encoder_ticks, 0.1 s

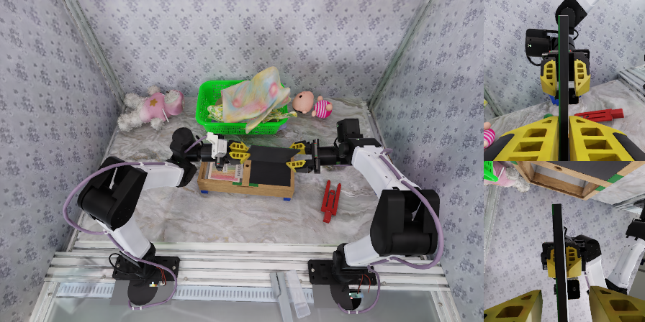R joints 1 84 58 -41 -74 96, 286 -135 212, 10 96 -27, -95 2 -30, 30. L joints -28 97 44 63 66 10, 281 -8 241, -4 -100 6, -94 2 -33, 6. Camera -171 -8 869, 56 2 -83, 3 -100 -1
2056,3009,2713,1583,1204,3136,30,1728,3152,2548,2768,2800,2161,6

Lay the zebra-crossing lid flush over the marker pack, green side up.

2061,2988,2709,1605,1213,3159,30,1728,3152,2548,2768,2800,2161,0
